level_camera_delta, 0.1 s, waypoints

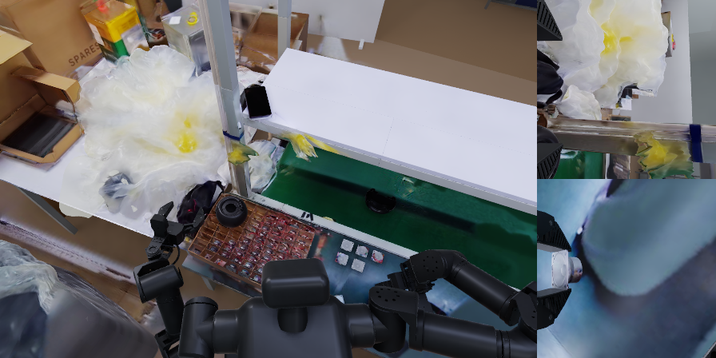R 407 1222 362, -7 98 16, -99 -4 -16, 44. L -323 1049 625, 21 26 94, 97 3 -23, 108. Camera 1299, -2 82 57, 100 2 0

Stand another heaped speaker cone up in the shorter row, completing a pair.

R496510523518464511488
